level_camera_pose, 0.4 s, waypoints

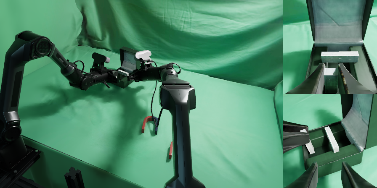R -30 582 931, -60 46 66, 78 15 61, 27. L -126 592 964, 53 29 80, 83 1 -56, 15. Camera 655, 0 60 80, 100 -1 0
R492646483440546566578515561027 L469648491553529580583501444015

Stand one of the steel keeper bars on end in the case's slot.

R492646483441546566578514560028 L468648491553530580583501444027
